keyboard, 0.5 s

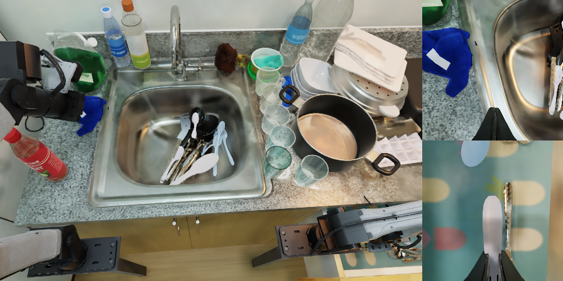R 599 956 149, 35 94 3, 8 0 -100, 9. L -310 536 392, 11 82 55, 98 -1 -18, 0. Camera 733, 3 87 49, 100 -4 0

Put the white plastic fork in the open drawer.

R> a3 f83 w7 x9
